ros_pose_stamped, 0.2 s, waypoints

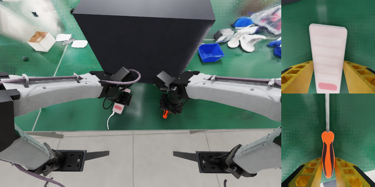R 230 -134 19, -2 -1 -100, -41 -91 2, 21. L 288 107 14, 22 -4 -97, -25 -97 -2, 58. Camera 53 -1 563, 44 1 -90, 1 -100 -1
right_pose: {position: {x: 0.2296, y: -0.1343, z: 0.0188}, orientation: {x: 0.978, y: -0.210, z: -0.010, w: 0.008}}
right_gripper: {position: 0.0211}
left_pose: {position: {x: 0.2883, y: 0.1075, z: 0.0141}, orientation: {x: 0.985, y: -0.128, z: 0.115, w: 0.006}}
left_gripper: {position: 0.0577}

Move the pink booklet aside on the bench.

right_pose: {position: {x: 0.2329, y: -0.1427, z: 0.0638}, orientation: {x: 0.981, y: -0.195, z: -0.004, w: 0.003}}
right_gripper: {position: 0.0155}
left_pose: {position: {x: 0.2914, y: 0.1209, z: 0.0639}, orientation: {x: 0.983, y: -0.137, z: 0.119, w: 0.011}}
left_gripper: {position: 0.0517}
